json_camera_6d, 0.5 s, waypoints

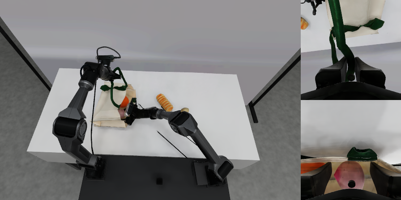R -169 98 1171, -83 11 55, -24 82 -53, 71. L -208 -125 969, 9 1 100, -98 -17 10, 14. Camera 1087, 1 -52 -85
{"right": {"position": [-0.169, 0.098, 1.171], "rotation": [0.501, 0.569, 0.652, -0.241, 0.815, -0.526], "gripper": 0.071}, "left": {"position": [-0.208, -0.125, 0.969], "rotation": [-0.175, 0.984, 0.003, -0.980, -0.175, 0.096], "gripper": 0.014}}

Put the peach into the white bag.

{"right": {"position": [-0.067, 0.094, 1.125], "rotation": [0.472, 0.597, 0.649, -0.308, 0.801, -0.513], "gripper": 0.072}, "left": {"position": [-0.208, -0.125, 0.970], "rotation": [-0.175, 0.985, 0.003, -0.980, -0.175, 0.096], "gripper": 0.000}}
